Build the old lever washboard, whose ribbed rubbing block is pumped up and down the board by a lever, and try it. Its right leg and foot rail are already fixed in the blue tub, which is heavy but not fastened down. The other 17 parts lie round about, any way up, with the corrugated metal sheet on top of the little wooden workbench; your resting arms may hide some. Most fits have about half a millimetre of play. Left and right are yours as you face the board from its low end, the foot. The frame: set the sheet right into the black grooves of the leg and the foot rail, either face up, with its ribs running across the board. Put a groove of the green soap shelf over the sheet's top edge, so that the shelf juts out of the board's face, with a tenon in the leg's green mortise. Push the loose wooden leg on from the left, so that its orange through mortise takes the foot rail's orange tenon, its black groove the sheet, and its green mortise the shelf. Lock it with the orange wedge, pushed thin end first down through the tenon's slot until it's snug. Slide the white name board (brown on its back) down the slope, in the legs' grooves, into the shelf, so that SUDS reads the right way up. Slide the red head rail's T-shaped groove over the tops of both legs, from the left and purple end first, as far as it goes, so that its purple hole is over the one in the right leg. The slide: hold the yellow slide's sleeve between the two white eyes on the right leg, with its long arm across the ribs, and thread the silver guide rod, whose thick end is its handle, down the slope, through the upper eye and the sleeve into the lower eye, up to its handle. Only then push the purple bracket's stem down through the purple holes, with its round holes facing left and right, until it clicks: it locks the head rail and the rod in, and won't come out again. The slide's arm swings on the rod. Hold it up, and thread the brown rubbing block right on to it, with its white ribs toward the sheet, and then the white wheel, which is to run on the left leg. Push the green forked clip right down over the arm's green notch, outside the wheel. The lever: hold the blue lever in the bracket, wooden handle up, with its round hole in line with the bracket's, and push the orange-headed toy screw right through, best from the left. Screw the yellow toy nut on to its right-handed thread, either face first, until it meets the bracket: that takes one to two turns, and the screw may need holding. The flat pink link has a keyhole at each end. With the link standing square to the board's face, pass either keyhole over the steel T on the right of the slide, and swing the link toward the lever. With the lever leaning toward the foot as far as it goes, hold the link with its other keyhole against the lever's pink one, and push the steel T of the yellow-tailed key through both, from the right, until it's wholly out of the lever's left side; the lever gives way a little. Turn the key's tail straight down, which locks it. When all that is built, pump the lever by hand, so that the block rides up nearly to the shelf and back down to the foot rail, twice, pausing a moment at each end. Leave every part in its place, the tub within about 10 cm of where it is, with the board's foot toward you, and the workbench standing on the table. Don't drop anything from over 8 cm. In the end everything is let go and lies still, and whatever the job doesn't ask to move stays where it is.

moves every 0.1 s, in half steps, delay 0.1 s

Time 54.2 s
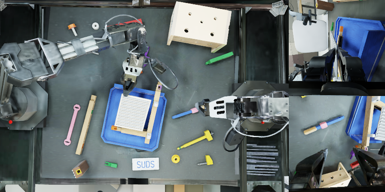C587 R553676252462592500408462493060 L486680259482552416500585553004

L500528503505500504497
L500530503
L502532504
L503534503
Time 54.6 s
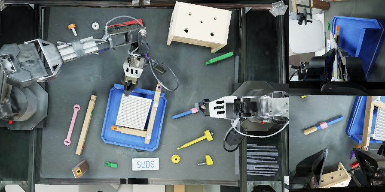C587 R553676252462592500408462493060 L486682259483554418500584555004

L503536503
L503534503
L500528503
L499522502
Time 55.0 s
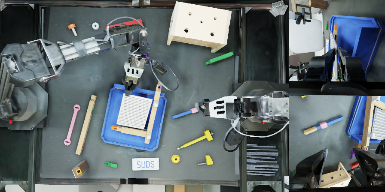C587 R553676252462592500408462493060 L487684260483554418500584555004

L499522502
L499522502
L499522502
L499516502
